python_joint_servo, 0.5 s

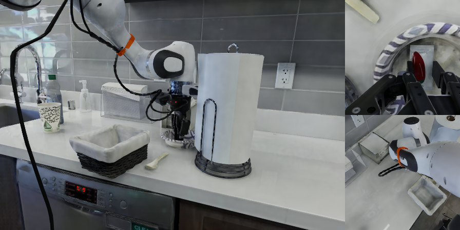R joints 23 37 -36 -99 25 127 16, 646 -103 20, -5 -2 -100, 65 76 -5, 32. Camera 2 -456 290, 83 50 -23, 52 -85 3
arm.servo_j([0.395, 0.652, -0.629, -1.736, 0.430, 2.218, 0.286])
arm.gripper.move(0.032)

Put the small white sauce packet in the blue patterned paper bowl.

arm.servo_j([0.361, 0.670, -0.599, -1.703, 0.467, 2.245, 0.253])
arm.gripper.move(0.048)
